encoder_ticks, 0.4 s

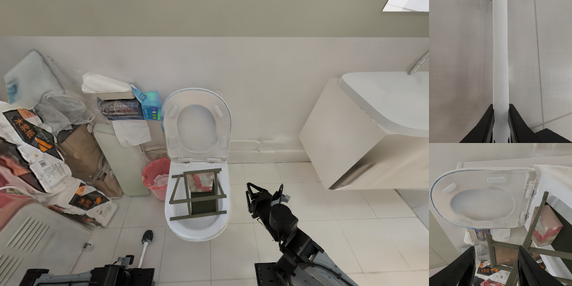R joints 38 32 27 -7 17 98, 249 -182 636, 92 33 -21, -22 0 -97, 45. L joints 91 186 58 11 26 94, 71 384 55, 44 -41 -80, -5 -90 43, 14. Camera -57 -24 1250, 67 -4 -74, -4 -100 1
2477,2416,2352,1968,2245,3163,45,3084,4164,2704,2171,2343,3117,14

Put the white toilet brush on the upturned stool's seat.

2477,2416,2352,1968,2245,3163,45,3066,3859,2499,2106,2375,3177,8
